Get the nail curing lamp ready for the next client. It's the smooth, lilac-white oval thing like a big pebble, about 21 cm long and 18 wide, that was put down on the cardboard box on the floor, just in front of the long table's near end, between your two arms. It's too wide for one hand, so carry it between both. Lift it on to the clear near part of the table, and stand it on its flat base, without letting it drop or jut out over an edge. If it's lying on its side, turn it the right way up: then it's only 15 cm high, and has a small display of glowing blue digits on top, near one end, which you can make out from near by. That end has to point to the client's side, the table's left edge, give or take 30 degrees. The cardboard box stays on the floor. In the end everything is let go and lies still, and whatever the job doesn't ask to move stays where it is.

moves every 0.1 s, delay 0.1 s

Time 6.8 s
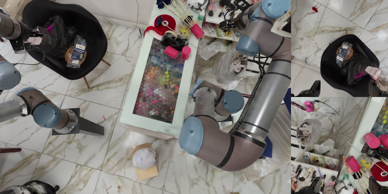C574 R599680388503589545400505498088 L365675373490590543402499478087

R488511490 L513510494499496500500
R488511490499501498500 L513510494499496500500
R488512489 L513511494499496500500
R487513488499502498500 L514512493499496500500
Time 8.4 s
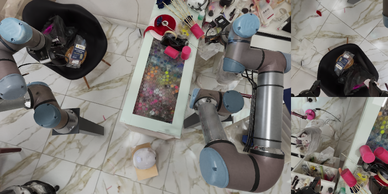C574 R586692377510590542401511501088 L380686365485591538406499465087

R486514485 L515514489499496499500
R486514484499501498500 L515514489499495499500
R489511488 L512511491499496499500
R490511487 L512511491499496500500
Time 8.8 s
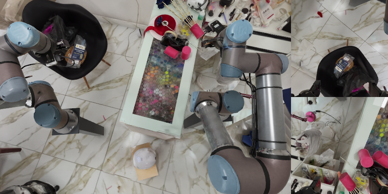C574 R583695373512591541401512502088 L383689363484592537408499462087

R490511487500501498500 L512511491499496500500
R490512485500502498500 L513512490499496500500
R489512484 L513513489499496500500
R489513484 L514514488499496500500
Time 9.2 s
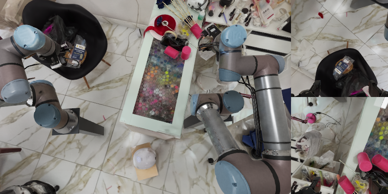C574 R580698370514591540401514503088 L386692361483592535409499459087

R488513483499502499500 L514514487499496499500
R488513483 L514514487499496499500
R488513483499502498500 L514514487499496499500
R491511486 L511511490500497500500
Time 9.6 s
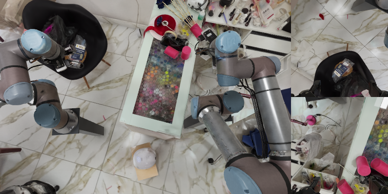C574 R578701366515590540401514505088 L390695358483592534410499456087

R491511486 L511511490500496500500
R492511486 L511512490500496500500
R491512484499502499500 L511513489499496500500
R491513483 L512514487499496499500
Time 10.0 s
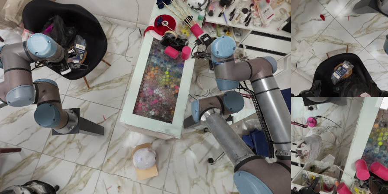C574 R576704362517590539401516506088 L393698356482593533412500453087

R490513482 L513514487499496499500
R490513481499502499500 L513514486499496499500
R490514481 L513514486499496499500
R490514481499502498500 L513514486499496500500
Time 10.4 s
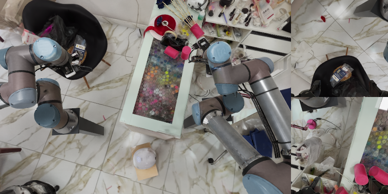C574 R573706358518591539402516507088 L396701353482593532413500450087

R492511485 L510511489499497500500
R493511485 L510511489499496500500
R493511484 L510512489499496500500
R493511482499502499500 L510513488499496499500
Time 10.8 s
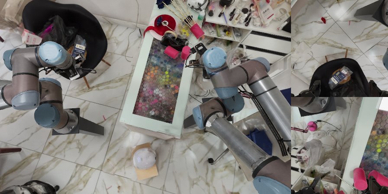C574 R571709354519591538402518508088 L399704350481593531415500447087

R493512481 L511514487500496499500
R492512480 L512514486500496499500
R492513480499502499500 L512514485500496499500
R492513480 L512514485499496499500
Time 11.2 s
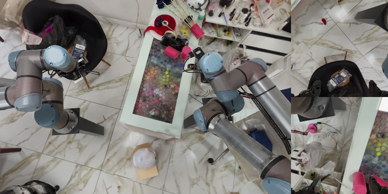C574 R570712349520591537402518509088 L401707347481593530417500444087

R492513480499502498500 L512514485499496499500
R494510484 L509511488499497499500
R495510484 L509511488499497499500
R495510483500502499500 L509512488499497499500
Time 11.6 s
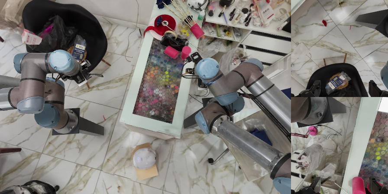C574 R568714345522591536402519511088 L404710343480594528419501442087

R495511482 L510513487499496499500
R495512480 L510514486499496499500
R495512479500502499500 L511514485500496499500
R494512479 L511514485500496500500
